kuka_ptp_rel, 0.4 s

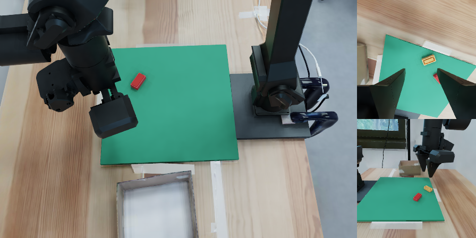R joints 3 99 69 -62 0 -16, 292 17 72, -3 0 -100, 34 -94 -1, 55. Camera 178 279 574, 0 -40 -92, -100 2 -1

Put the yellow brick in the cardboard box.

PTP_REL {A1 -3.58, A2 3.19, A3 -1.83, A4 4.80, A5 -0.44, A6 -22.25}
GRIP(54.3)
